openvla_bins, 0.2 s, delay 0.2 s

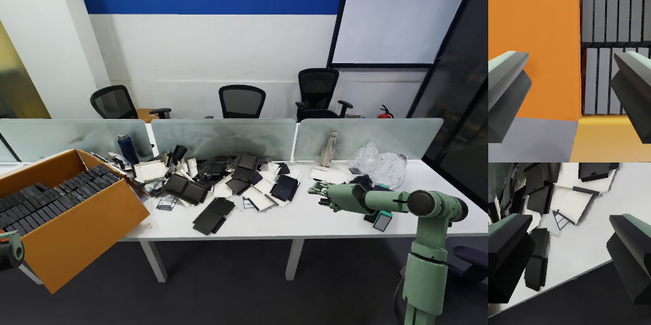R 256 118 741, -33 10 94, 70 69 17, 46. L -815 145 632, -32 64 69, 52 -49 70, 51. Base. Camera 821, 0 -82 -58

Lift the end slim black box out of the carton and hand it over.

128 128 128 128 128 128 154 128 128 128 128 128 128 171 136 129 128
